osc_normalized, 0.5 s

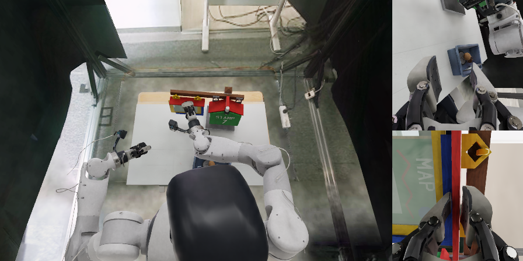R 607 74 226, 95 31 -1, 1 0 100, 11. L 379 259 204, 49 -80 -34, -29 -52 80, 39. Camera 29 17 1239, 39 1 -92, 0 -100 -1

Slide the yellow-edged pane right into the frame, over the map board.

[-0.012, -0.007, -0.003, 0.006, 0.004, -0.009, 0.65, 0.000, 0.000, 0.000, 0.000, 0.000, 0.000, 0.36]
